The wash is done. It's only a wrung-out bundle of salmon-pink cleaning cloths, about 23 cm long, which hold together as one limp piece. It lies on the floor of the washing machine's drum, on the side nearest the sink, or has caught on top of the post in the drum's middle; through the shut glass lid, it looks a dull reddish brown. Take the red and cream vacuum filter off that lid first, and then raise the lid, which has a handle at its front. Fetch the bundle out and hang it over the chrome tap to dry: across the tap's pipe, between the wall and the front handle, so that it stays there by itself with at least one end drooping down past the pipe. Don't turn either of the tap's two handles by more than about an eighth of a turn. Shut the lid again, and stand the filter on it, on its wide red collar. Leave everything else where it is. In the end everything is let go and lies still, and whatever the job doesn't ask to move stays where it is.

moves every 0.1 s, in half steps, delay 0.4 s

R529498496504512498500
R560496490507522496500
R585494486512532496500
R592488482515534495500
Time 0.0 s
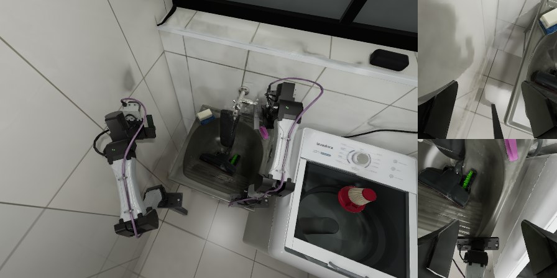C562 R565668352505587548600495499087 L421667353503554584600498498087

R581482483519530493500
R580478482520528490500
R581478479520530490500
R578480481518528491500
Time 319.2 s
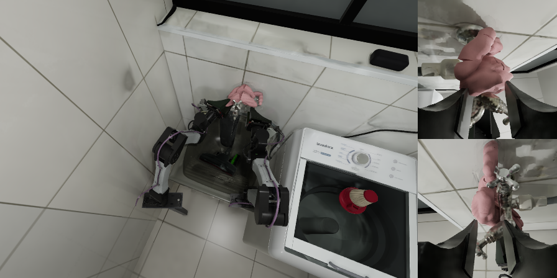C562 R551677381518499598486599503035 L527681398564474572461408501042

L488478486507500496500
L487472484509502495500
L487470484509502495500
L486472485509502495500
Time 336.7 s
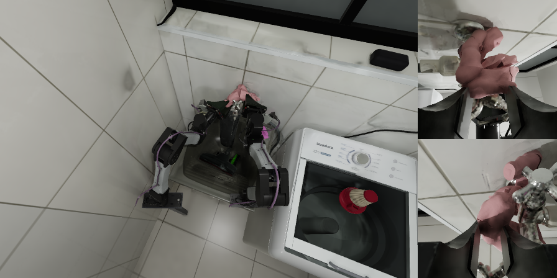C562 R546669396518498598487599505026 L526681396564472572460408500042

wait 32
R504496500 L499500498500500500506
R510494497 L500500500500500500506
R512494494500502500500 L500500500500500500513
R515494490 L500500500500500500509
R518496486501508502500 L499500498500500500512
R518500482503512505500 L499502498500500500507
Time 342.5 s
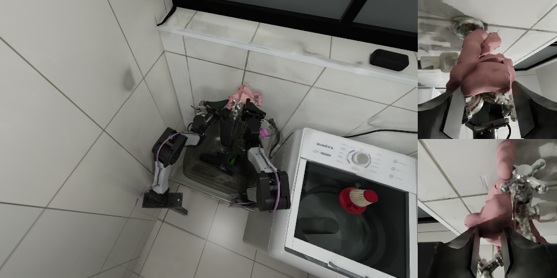C562 R547672392527497596483598507026 L526681395564471571460408499061

R520510494501510506500 L499504503
R520510494501510506500 L501504502
R520508494501510506500 L501504502
R520508494501510506500 L501504502
R520508494501510506500
R520508494500510504500
R520508494500510504500
R520508494500510504500
R518508495500510504500
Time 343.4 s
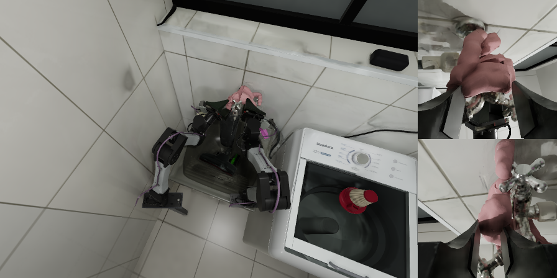C562 R547672392527498596483598507026 L526681395564471572460408499061

R518508495502510504500
R520508494500510504500
R520508494500510504500
R518508495500510504500
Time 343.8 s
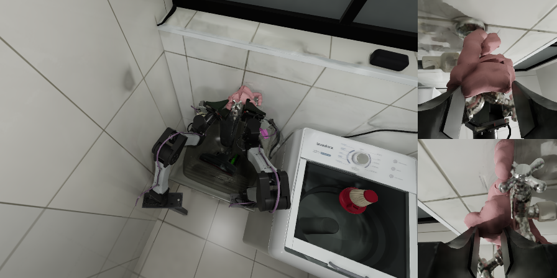C562 R547672392527498596483598507026 L526681395564471572460408499061

R518508495500510504500
R518508495500510504500
R520506494500510504500
R518508495500510504500
R518508495500510504500
R520508494500510504500
R520506494500510504500 L499502498500500500495
R518508495500510504500 L498502496500500500495
R518508495500510504500 L495502494500500500494
R516506496501508502500 L491500491
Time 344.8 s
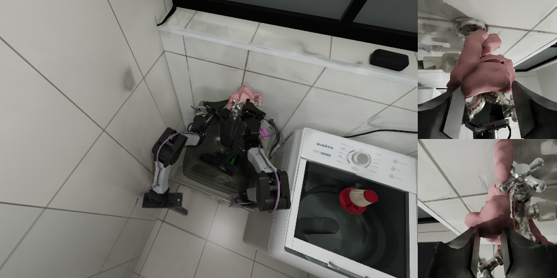C562 R547672391527497596482598507026 L526682395563472572460408499061

R516506496499508503500 L488500486
R516506496499508503500 L486498480
R517506498499508503500 L486500476
R514506497499508503500 L486498476
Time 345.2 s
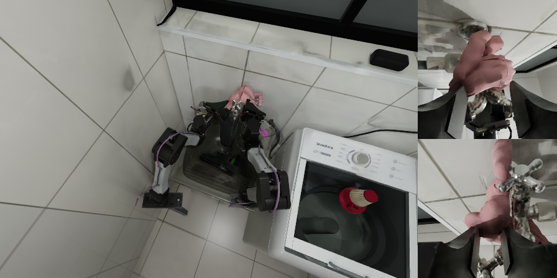C562 R547672391528497596482598508026 L525683395563473573460408500054

R514506497498506501500 L486494476505504502500
R514506497498506501500 L486490476507504501500
R513506498498506501500 L487488480507504501500
R511506499 L485478483510504497500
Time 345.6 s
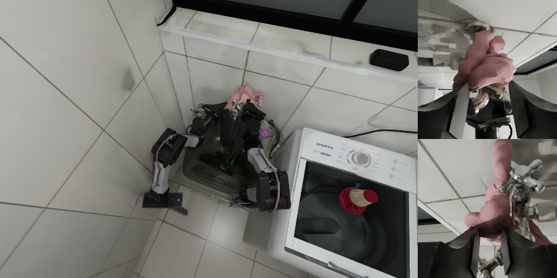C562 R547672391528497596482598508026 L523685393562474574460408502053

R505504502 L481458485515502495500
R503504501 L481452485517502494500
L484446486518502491500
L486436487520502490500
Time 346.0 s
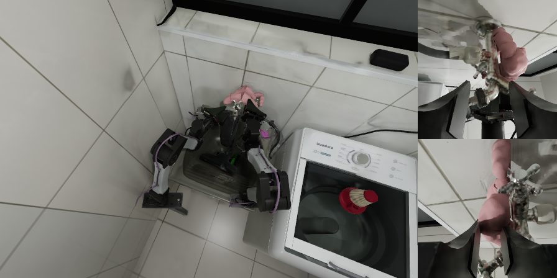C562 R548672391531497595482598509026 L522690391564479574463407506053

L489434488521502489500
L489432488521502489500
L487432488521502489500
L487432488521502489500
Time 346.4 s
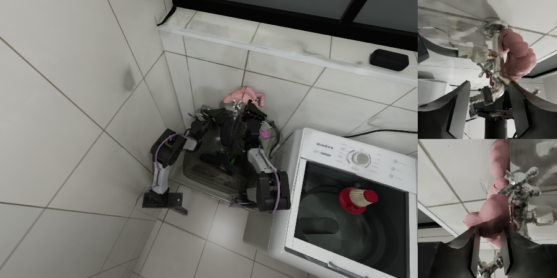C562 R549673391531498595481598509026 L521693391564482575465407508053

L490440489520500490500
L495458491514500493500
L500480496507500496500
L502494499
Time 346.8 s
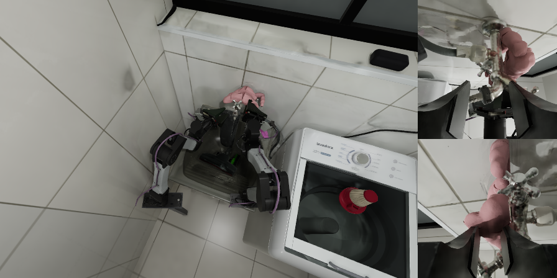C562 R549673391532498595481598509026 L521691390564480574464407507053

hold
hold
hold
hold
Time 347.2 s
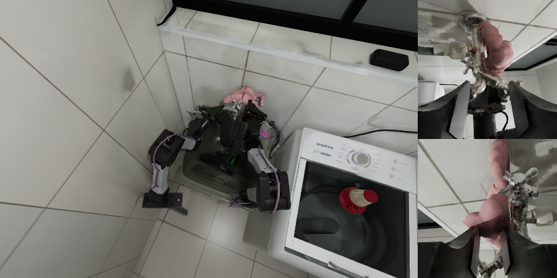C562 R549673391532498595481598509026 L519685389564472572460408500053

hold
R496498502
R495498503
R491496505
R489496505
R486496507
R486496507
R486496507
R484496508
R484496508
R487496509
R487496509 L501504502
R487496509 L501504502
R488494508
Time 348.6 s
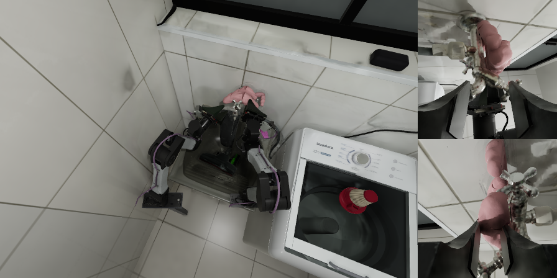C562 R549673391532498595481598508026 L520684389564472572460408500053

R492496506
R496496502
R498496501
R500496500
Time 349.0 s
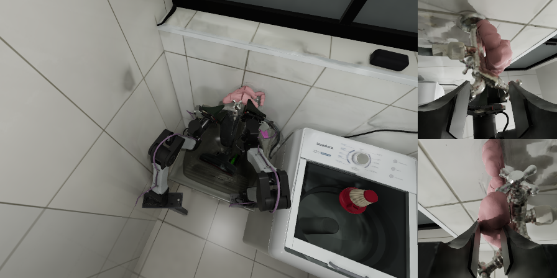C562 R548673391532498595481598508026 L520684389564472572460408500053

R500496500
R500496500
R500496500
R500496500
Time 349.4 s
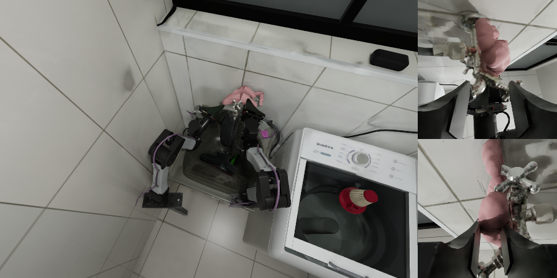C562 R547673392531498595481598508026 L520684389564473572460408500053

R500496500
R500496500
R502496499
R502496499
R502496499
R502496499
R502496499
R502496499
hold
R502496499
R502496499
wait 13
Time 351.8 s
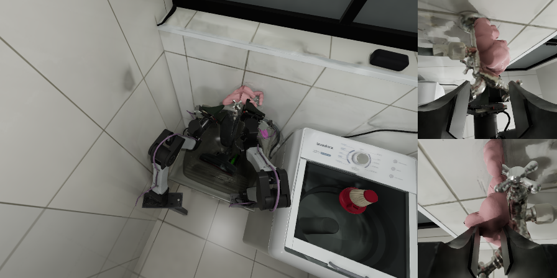C562 R547673392531499595481598508026 L520684390564473572460408500053

hold
hold
hold
hold
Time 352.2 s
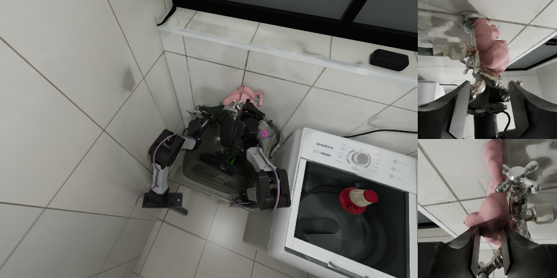C562 R547673392531498595481598508026 L520684390564473572460408500053

R499498498503500501514
R499498498503500501505
hold
R500498500502500499495
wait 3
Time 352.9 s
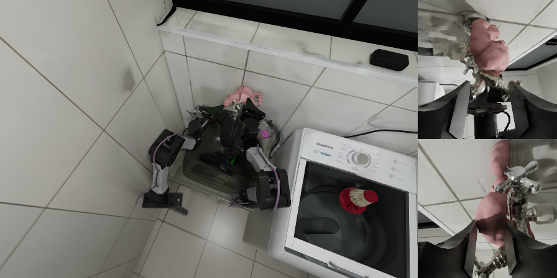C562 R547673392531498595481598508033 L520684390564473572460408500053

R500500500500500500504
hold
hold
hold
hold
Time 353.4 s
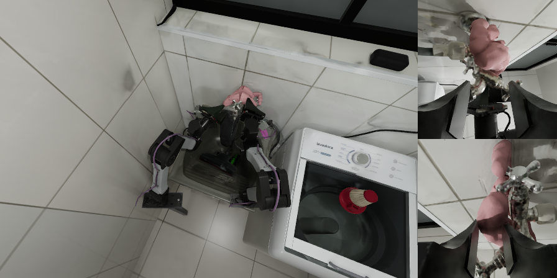C562 R547672392531498595481598508031 L520684390564473572460408500053

hold
R500502500500500500505
R500502500500500500505
hold
hold
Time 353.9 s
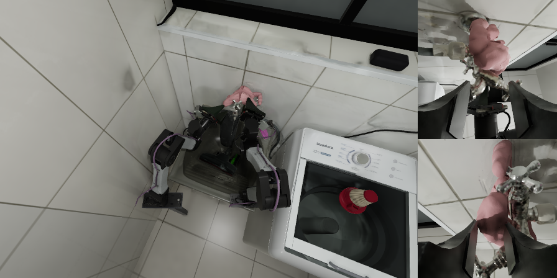C562 R547672392531498595481598508034 L520684390564473572460408500053

hold
hold
R500502500500500500506
R500502500500500500506
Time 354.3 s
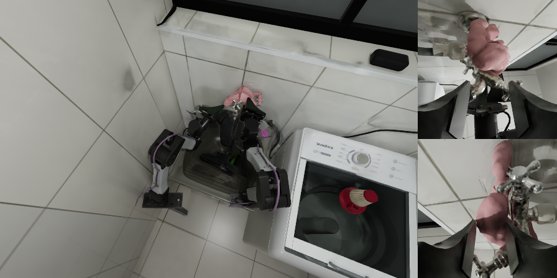C562 R547672392531498595481598508039 L520684390564473572460408500053

hold
hold
hold
hold
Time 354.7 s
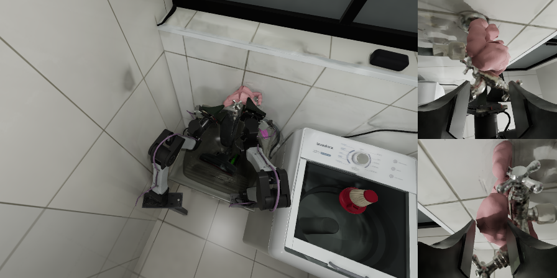C562 R547672392531498595481598508042 L520684390564473572460408500053

hold
hold
hold
hold
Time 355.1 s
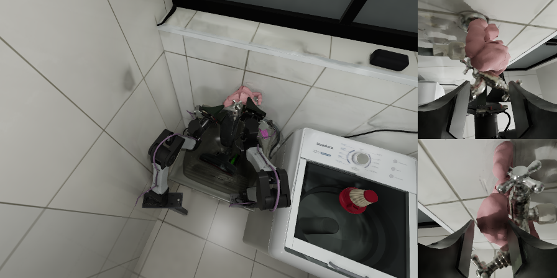C562 R547672392531497595481598509044 L520684390564473572460408500053

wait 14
L490504503500500500514
L481506507500500500514
L472512512500500500522
L465516515500500500514
L474516520500500500516
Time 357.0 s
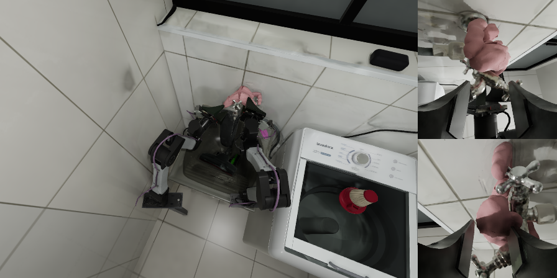C562 R547673392531498595481598509044 L520684390564473572460408500055

L488518520499502498508
L505510522499504498505
L510498524
L507492519
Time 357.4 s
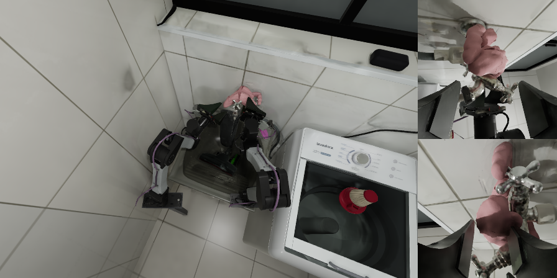C562 R547673392531498595481598509044 L516685392563473573461408499081

L506500520
L507512519
L509518522492500502500
L510520520492500502500
